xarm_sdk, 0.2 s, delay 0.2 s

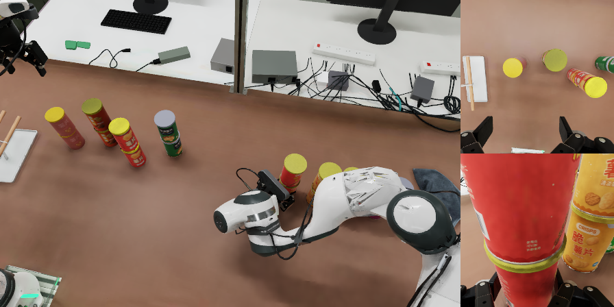R 531 -267 39, 66 -57 -48, -65 -76 1, 67. L 541 525 444, -7 0 -100, 9 -100 0, 88. Camera 34 -155 1083, 49 10 -86, 20 -98 0
right.set_servo_cartesian([531.0, -267.5, 39.4, 178.9, -61.0, -39.4])
right.set_gripper_position(642)
left.set_servo_cartesian([540.6, 525.1, 444.2, -179.8, 4.3, 5.1])
left.set_gripper_position(845)

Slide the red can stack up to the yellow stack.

right.set_servo_cartesian([519.0, -291.0, 47.3, 180.0, -61.9, -42.9])
right.set_gripper_position(257)
left.set_servo_cartesian([540.6, 525.1, 444.3, -179.8, 4.3, 5.1])
